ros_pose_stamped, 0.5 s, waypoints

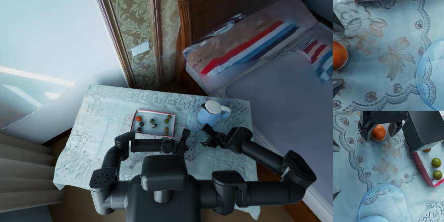R 308 -264 142, 26 34 -90, 79 -62 0, 50. L 302 -121 18, 32 -14 -94, -39 -92 0, 66. Camera 24 -17 1221, 42 0 -91, -1 -100 -1
right_pose: {position: {x: 0.3078, y: -0.2643, z: 0.1416}, orientation: {x: -0.878, y: -0.426, z: -0.196, w: 0.096}}
right_gripper: {position: 0.0499}
left_pose: {position: {x: 0.3020, y: -0.1209, z: 0.0182}, orientation: {x: 0.964, y: -0.196, z: 0.174, w: 0.035}}
left_gripper: {position: 0.0662}

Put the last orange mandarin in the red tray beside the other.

right_pose: {position: {x: 0.3079, y: -0.2640, z: 0.1416}, orientation: {x: -0.879, y: -0.425, z: -0.196, w: 0.095}}
right_gripper: {position: 0.0511}
left_pose: {position: {x: 0.2995, y: -0.1212, z: 0.0166}, orientation: {x: 0.965, y: -0.199, z: 0.169, w: 0.034}}
left_gripper: {position: 0.0295}
